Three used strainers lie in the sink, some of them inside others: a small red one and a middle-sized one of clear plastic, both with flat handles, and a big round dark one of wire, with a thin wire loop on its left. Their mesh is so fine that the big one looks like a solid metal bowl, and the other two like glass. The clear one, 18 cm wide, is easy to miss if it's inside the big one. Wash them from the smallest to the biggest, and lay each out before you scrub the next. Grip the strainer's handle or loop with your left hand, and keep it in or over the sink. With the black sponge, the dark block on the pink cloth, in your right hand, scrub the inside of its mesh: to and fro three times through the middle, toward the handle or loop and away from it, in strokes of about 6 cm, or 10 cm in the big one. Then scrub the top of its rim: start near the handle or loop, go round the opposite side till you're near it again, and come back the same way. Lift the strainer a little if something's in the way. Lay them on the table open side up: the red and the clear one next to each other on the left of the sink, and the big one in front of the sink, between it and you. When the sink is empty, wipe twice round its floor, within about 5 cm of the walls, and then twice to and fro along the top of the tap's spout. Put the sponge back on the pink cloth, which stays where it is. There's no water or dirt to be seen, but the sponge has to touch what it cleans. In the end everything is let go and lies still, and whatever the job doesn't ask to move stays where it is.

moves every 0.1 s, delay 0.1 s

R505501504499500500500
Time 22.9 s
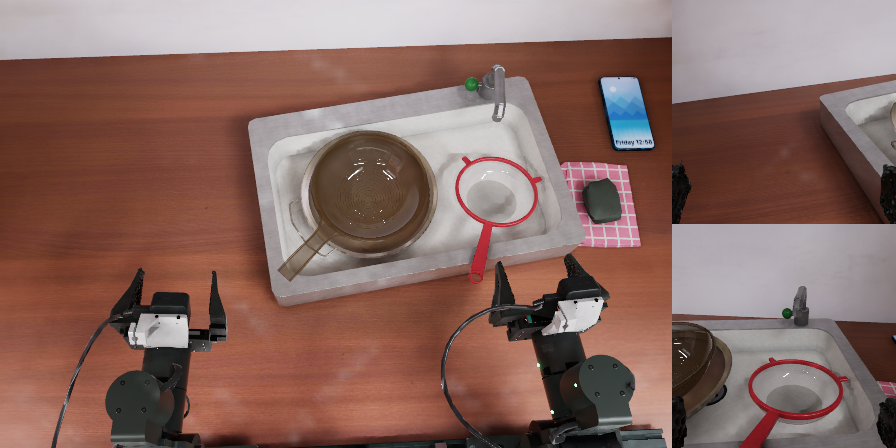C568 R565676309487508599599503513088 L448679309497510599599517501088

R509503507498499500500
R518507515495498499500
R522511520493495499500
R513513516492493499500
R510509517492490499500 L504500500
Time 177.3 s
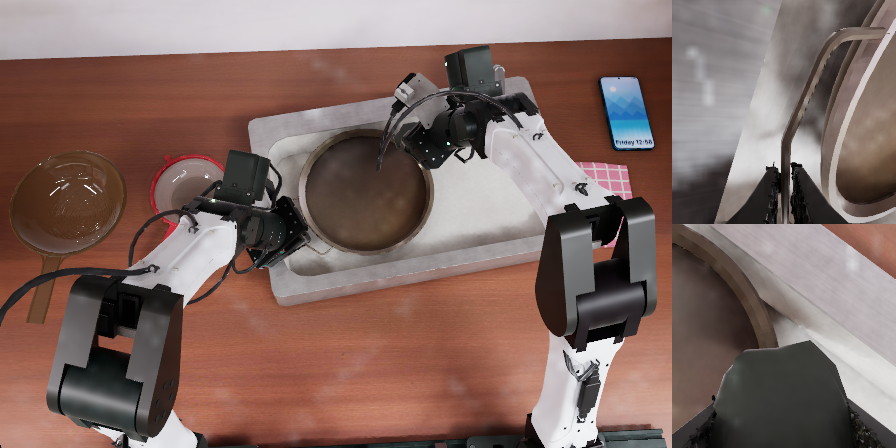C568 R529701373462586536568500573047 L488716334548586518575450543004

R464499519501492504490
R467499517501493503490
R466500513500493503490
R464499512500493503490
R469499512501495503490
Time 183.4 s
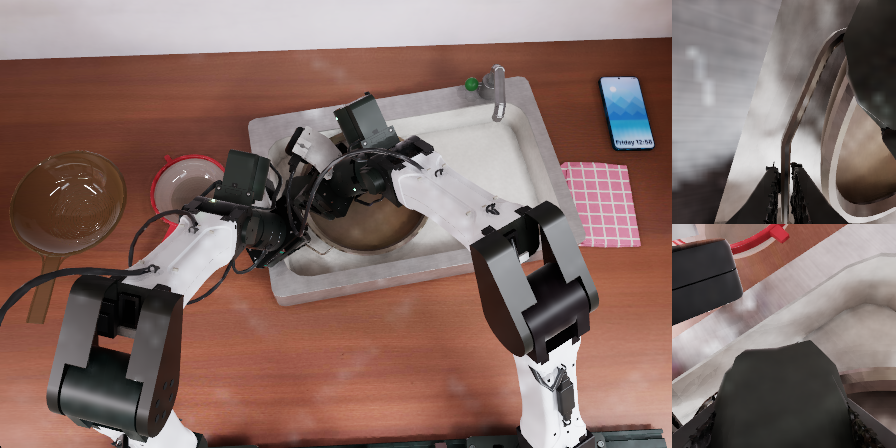C568 R485704350433574511538521590047 L488716334548586518575450543004

R516487545507503493490
R515488544508502494490
R519489543509503492490
R523490542508504489490
R520490536508504490490
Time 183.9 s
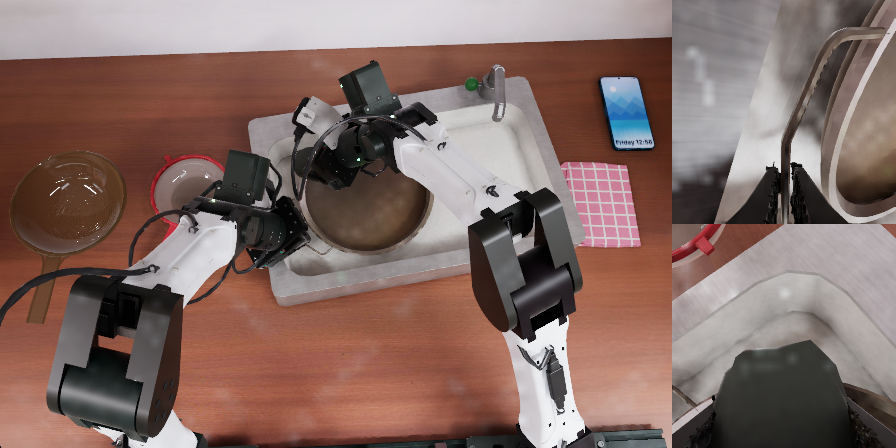C568 R489702363441579516543515589047 L488716334548586518575450543004

R526489536508505490490
R534488534508506489490
R530489529507505491490
R535486526508506491490
R539485523507507490490
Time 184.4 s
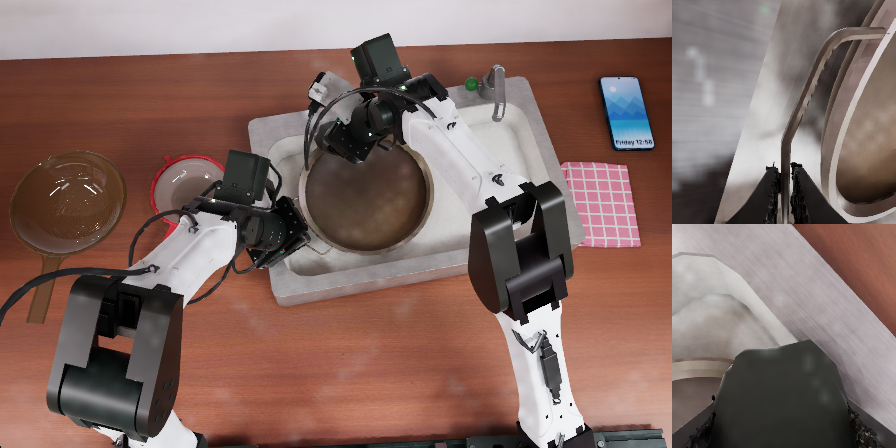C568 R498702374453585525551504586047 L488716334548586518575450543004

R534484519506506491490
R540483517506507493490
R545485514505507495490
R541485509503506496490
R546484503502507496490
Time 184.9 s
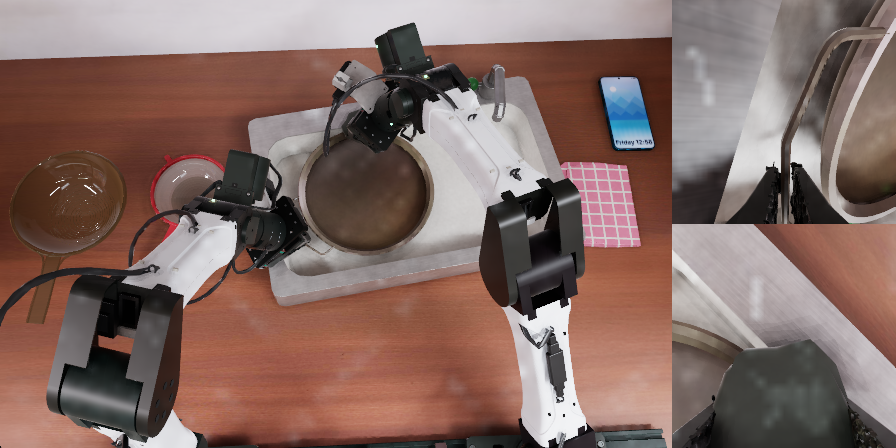C568 R509702379461587530558498581047 L488716334548586518575450543004

R550485497501508495490
R543484496502507496490
R544487491501508495490
R543490485500508496490
R536488486500506496490
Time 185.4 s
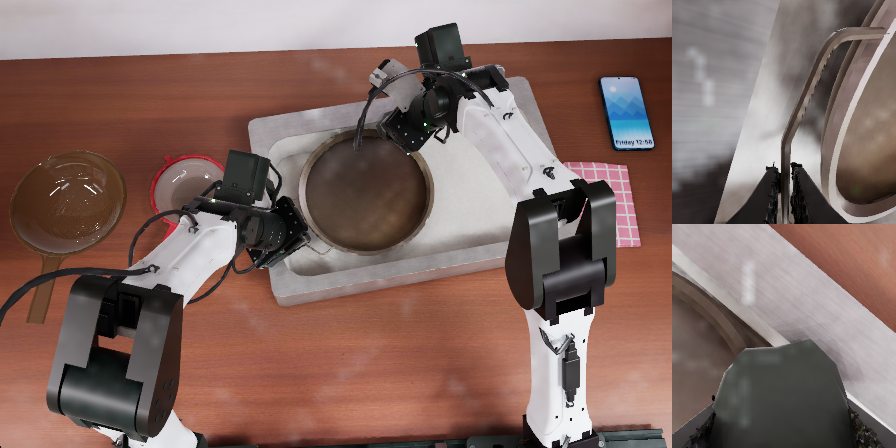C568 R524701378467589532566498575047 L488716334548586518575450543004

R534491479499507496490
R532494470497509496490
R526492470497508496490
R521495466495510495490
R517498461493512494490
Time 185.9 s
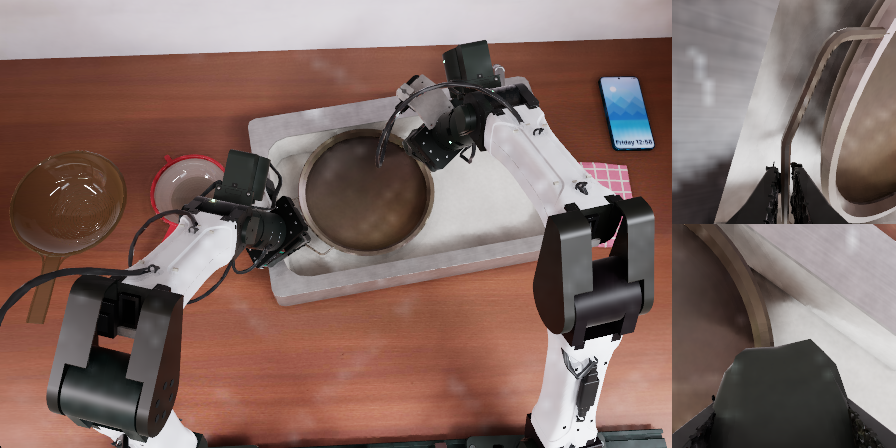C568 R534701370473591531572498569047 L488716334548586518575450543004

R515497460493512494490
R512499458492513493490
R508500453491512493490
R505499457492511494490
R500500455491511494490
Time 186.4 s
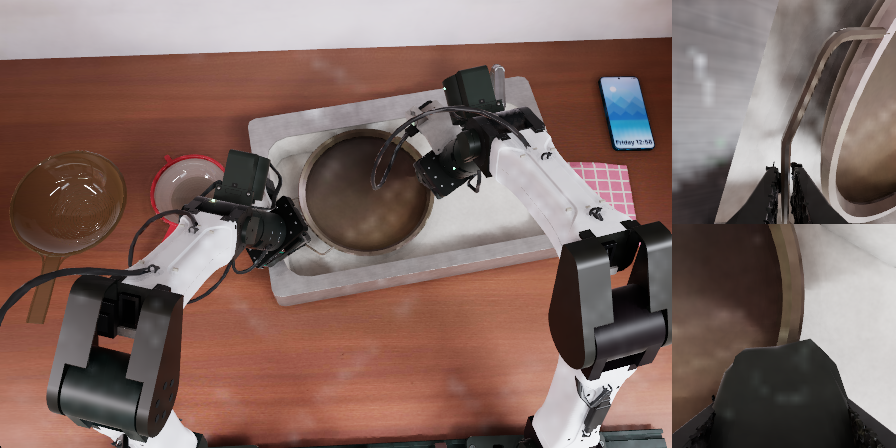C568 R537702357483595526581499558047 L488716334548586518575450543004

R496501454491512493490
R495500459492511494490
R489501459491512495490
R485501460490513495490
R485500463491511496490
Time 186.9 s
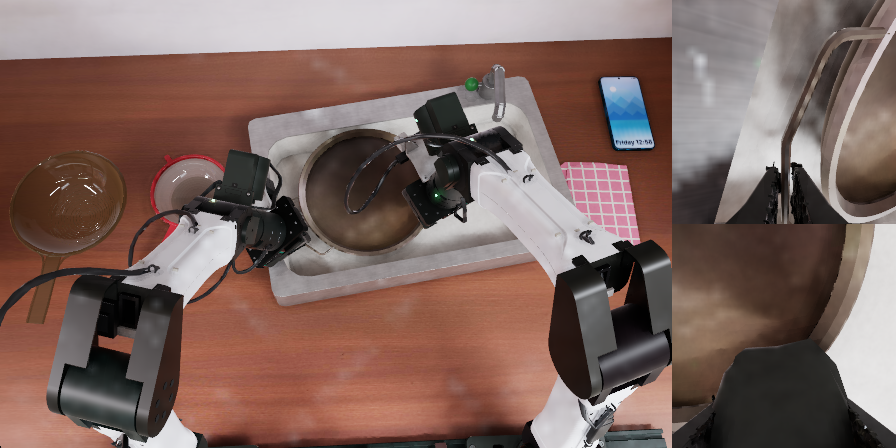C568 R534704344495598517588497547047 L488716334548586518575450543004

R479500465494509499490
R475501466495506501490
R476500468496504502490
R473497473496504503490
R468495476496503505490
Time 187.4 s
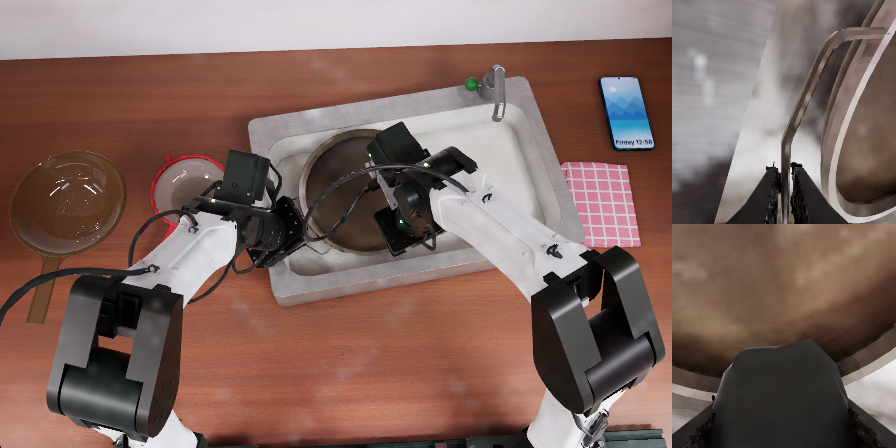C568 R524706333498599510591498542047 L488716334548586518575450542004

R469494480496502505490
R463493486494501509490
R456492491491501512490
R459493493491500513490
R455491497491499515490
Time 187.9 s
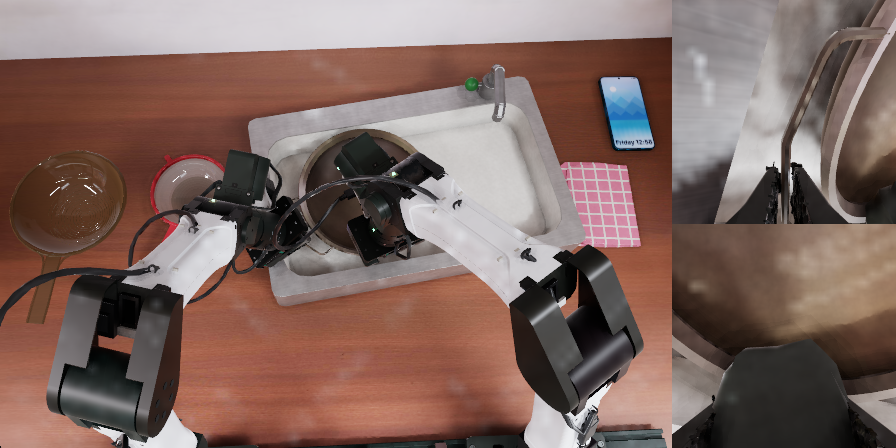C568 R513707330494600506592503539047 L488716334548586518575450543004

R452488500490499516490
R456488500491499515490
R468487496494498512490
R480485494496498509490
R484472494497498508490
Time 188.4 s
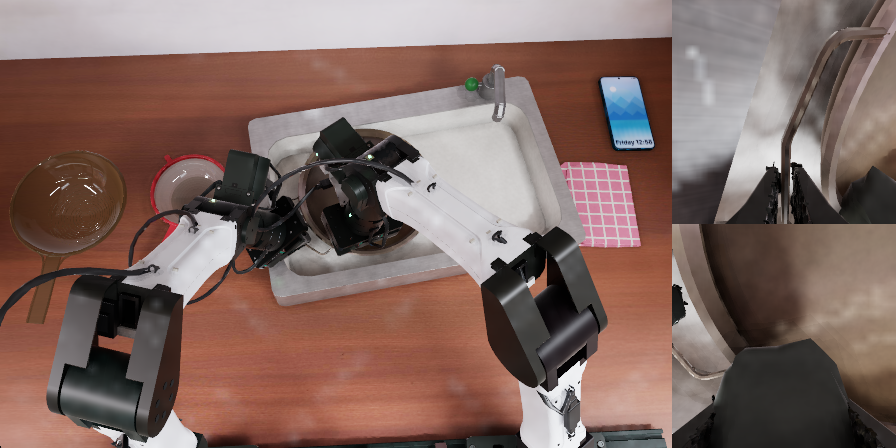C568 R503706332484599498592516537047 L488716334548586517575450543004

R486461494498498506490
R491451501500498506490
R497447508502498506490
R498459509503499506490
R496473507503498506490
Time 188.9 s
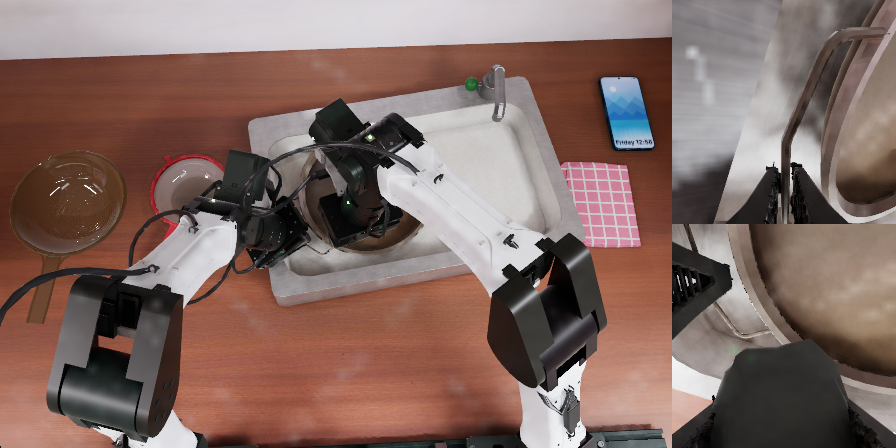C568 R502695330482598493591519536047 L488716334548586517574449544004

R497483503502498505490
R497484502502498505490
R497484502502498504490
R497484503502498504490
R497484503502498504490
R497485503502498505490
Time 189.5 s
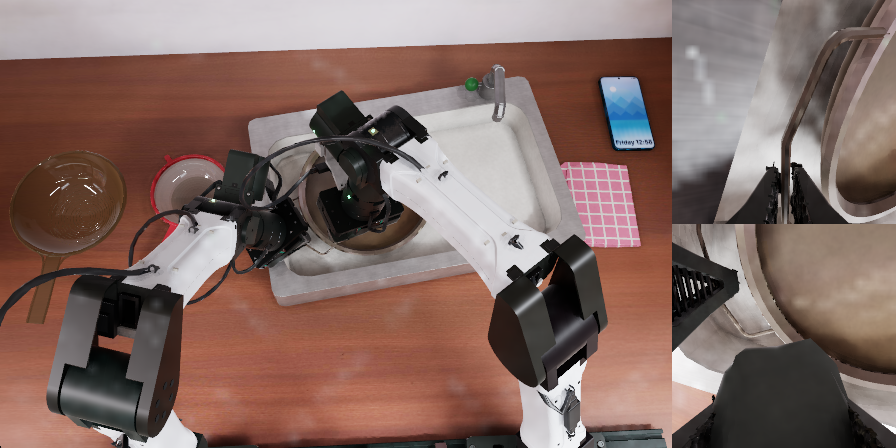C568 R502693331482598494591520537047 L488716334548586517574449544004

R497486502502499504490
R498486502502499504490
R498486502502499504490
R498486502502499504490
R498486502502499504490
R498486502502499504490
R498486502502499504490
R498487502502499504490
R498489501502499503490
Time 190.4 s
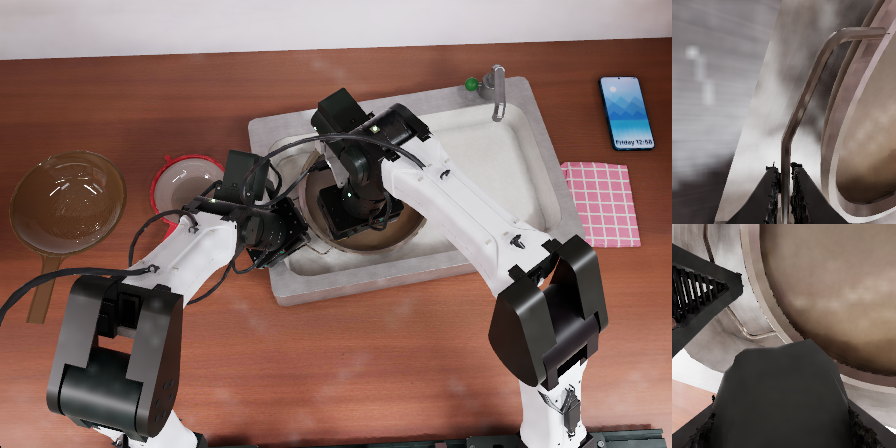C568 R502692331480598494590521537047 L488716334548586517575450544004

R499489500502499502490
R499489500502499502490
R499489501
R499489501
R499490500
R499491500
R500491500
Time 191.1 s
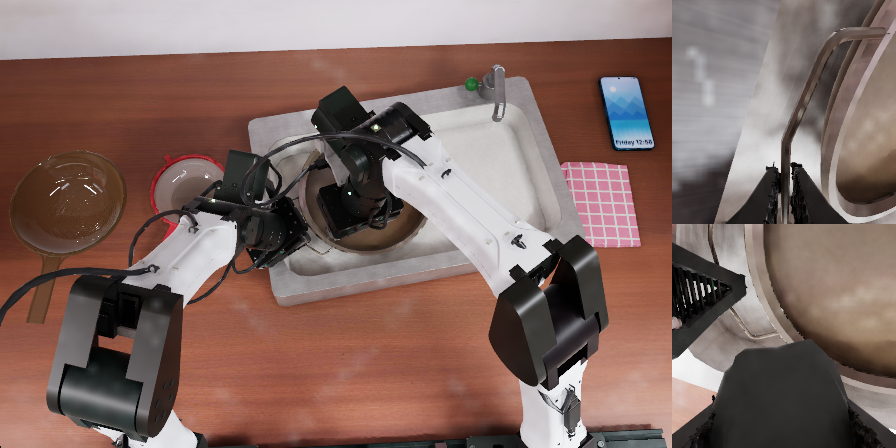C568 R501691332479598494590522537047 L488716334548586518575450543004

R500491500
R505491502503501501490
R510490505504502501490
R524489510507504500490
R536489513509506499490
R533492510508505498490
R535494511508505496490
R538497512509506496490
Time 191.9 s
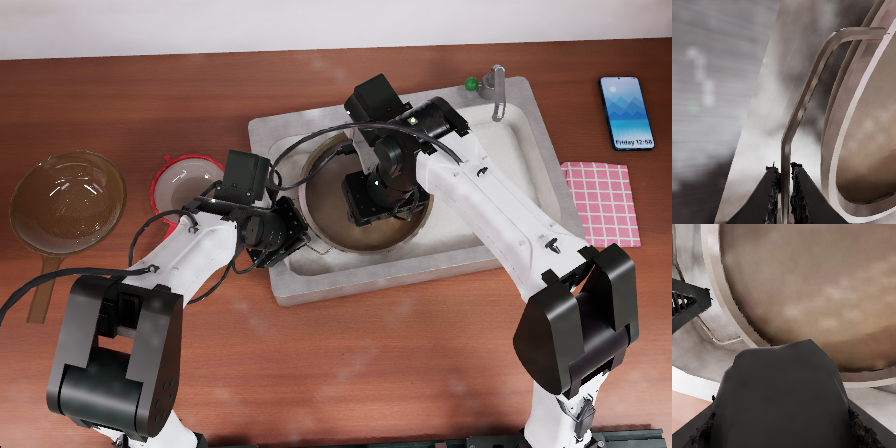C568 R510688336477597502592521532047 L488716334548586518575450543004

R543497514510507495490
R546495515511508495490
R545494514511507495490
R545496513510507494490
R546499513510507494490 L500496500
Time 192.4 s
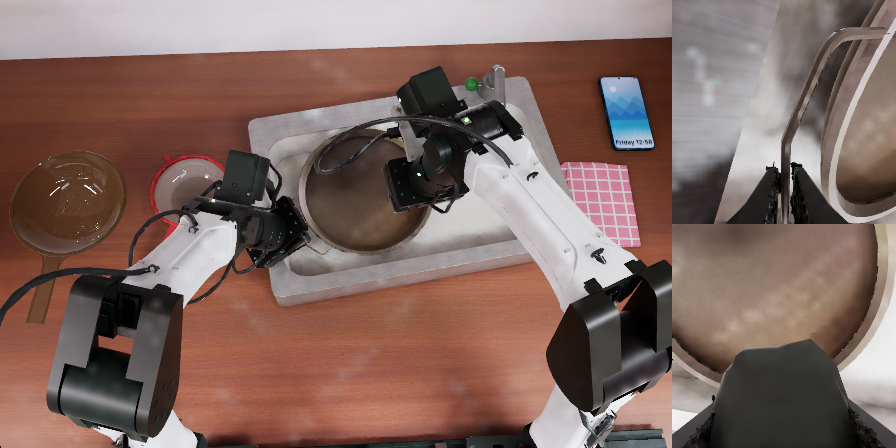C568 R526687344481597516596515524047 L488716334548586518575450543004

R546501513510507494490 L500492499
R546502511509507494490 L500488499
R545504510509507494490 L501476500
R545506510509507494490 L502466500
R545507509508507494490 L503458503503500499497
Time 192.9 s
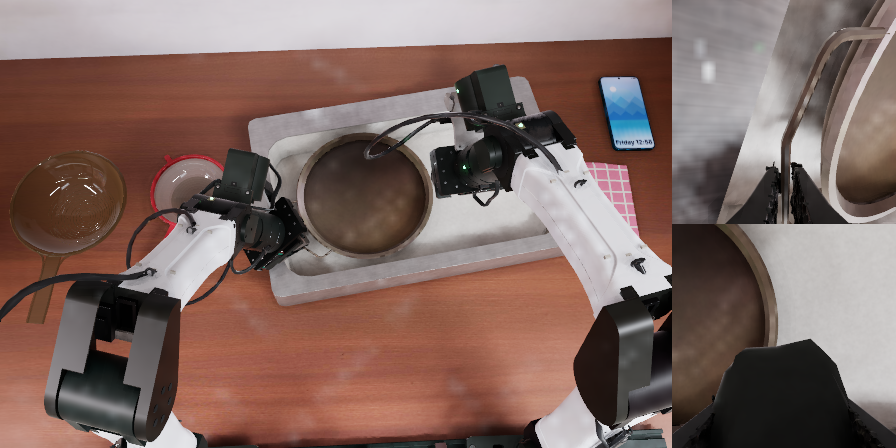C568 R545688352487594533599509513047 L487714331546588513576454546004

R545508508508508494490 L506450505506501497497
R544508508509508494490 L508445505507501496497
R544507508508508494490 L508444502507502496497
R543510507508507494490 L510451491506503496497
R543512508508507495490 L513457480506506496497
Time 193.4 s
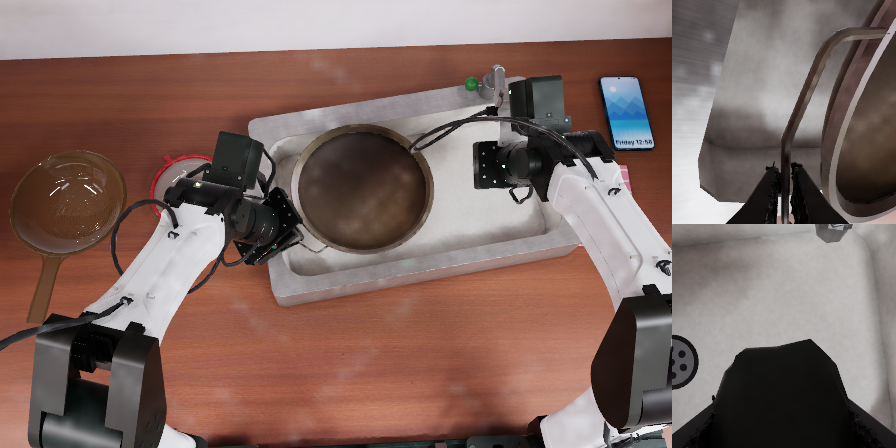C568 R561691358495589544600504503047 L486701330545588513576454546004

R533512502505506495490 L514466480505506496497
R523513499503504496490 L515477473505508496497
R515517499501502496490 L514487465503509497497
R514521498501502497490 L514493455501510497497
R510526497499502497490 L514495453501511497497
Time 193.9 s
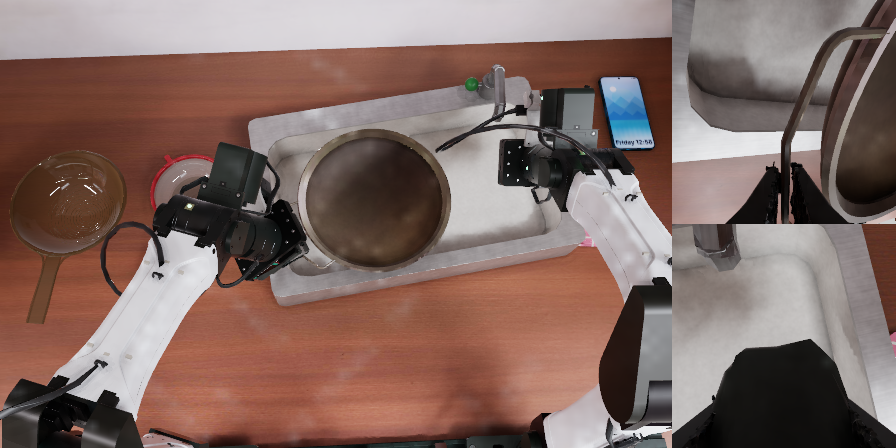C568 R571694362500585553600502497047 L489692319547587514579452539004

R507533494497502498490 L514495453501511497497
R504536494496501498490 L514496453500511497497
R503530493495501498490 L511496467500508497497
R503528493495501498490 L510497467500507497497
R503528495497501498490 L511498463500508497497
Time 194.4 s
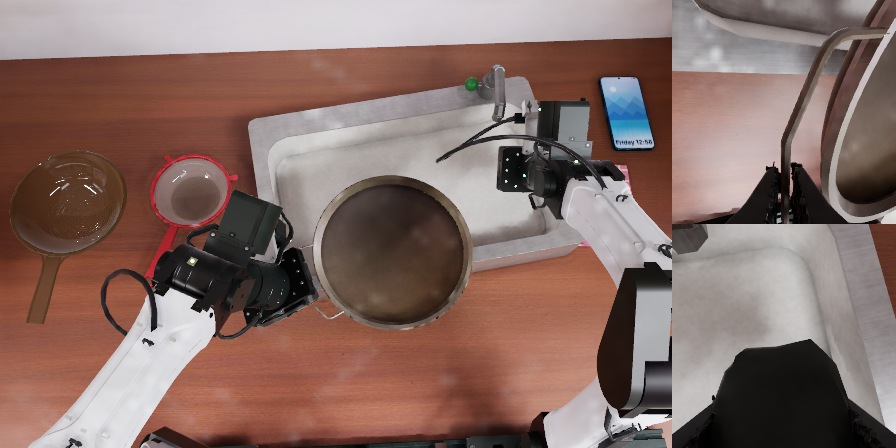C568 R572701363501584554600501496047 L493692303548587509582451529004

R503533494497501498490 L512498454499509497497
R503530491495501498490 L509497468499506497497
R503529491495501498490 L508500468498505498497
R503527493497501498490 L509504464498505498497
R503529493497501498490 L510505459498506498497
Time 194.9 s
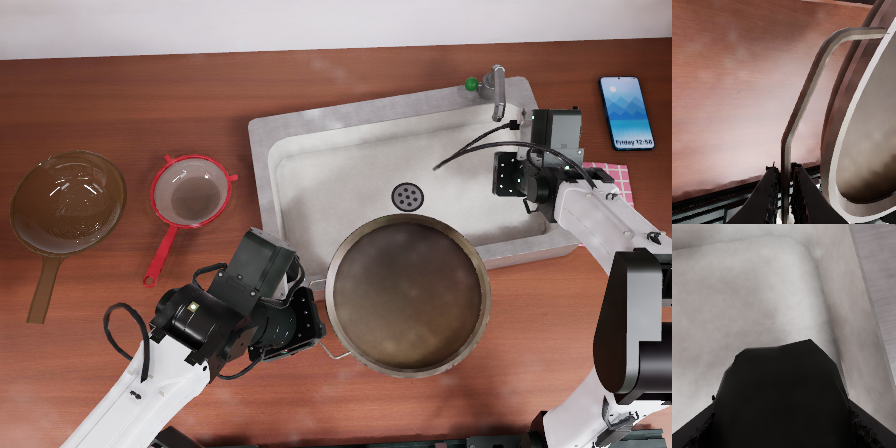C568 R572707364501584555600501496047 L496692290550587505585450518004

R503530490495501498490 L508514465498505498497
R503528490495501498490 L507525471498503499497
R503522491496501498490 L504524480497501499497
R503519491497501498490 L502528487497500500497
R503517491497501498490 L503529495
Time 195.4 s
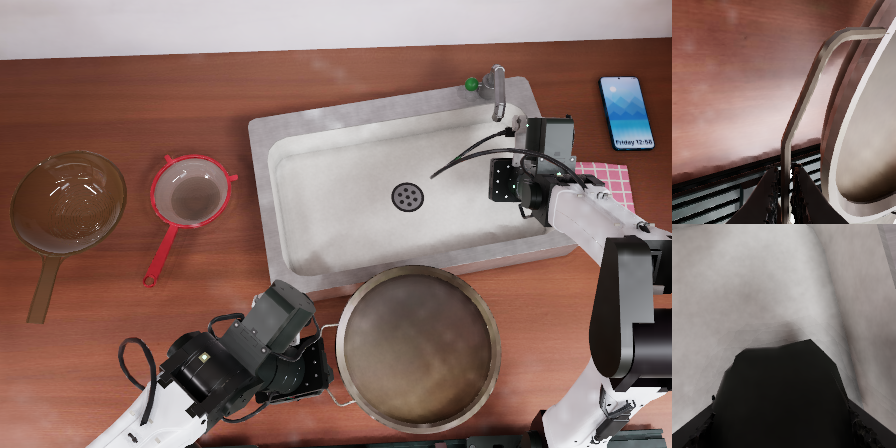C568 R572713364501584554600501496047 L499700277550587500586450512004

R503517491496501498490 L502532495
R503516491496501498490 L501527494497499500497
R503515491497501498490 L501523494497500500497
R503513491497501498490 L502519495
R503513491497501498490 L502518495
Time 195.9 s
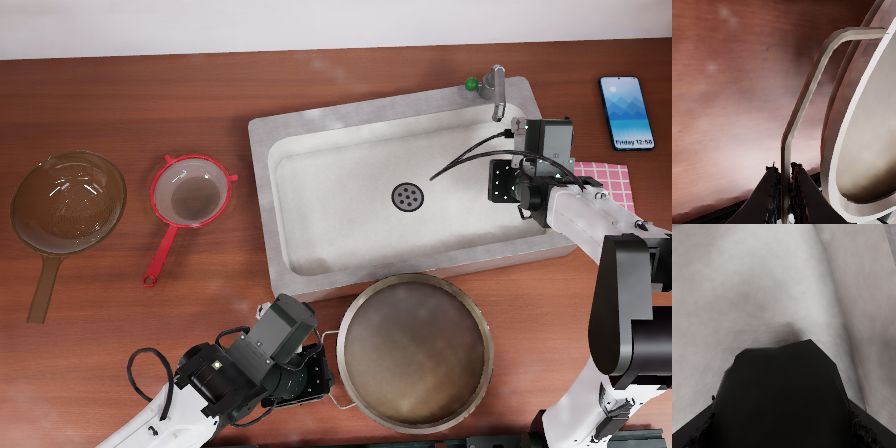C568 R572714364501584554600501496047 L499711277551586502586450512004

R503513491497501498490 L501516495
R503513491496501498490 L501513495
R503513491496501498490 L502511495
R503513491497501498490 L502508496
R503513491497501498490 L502508496
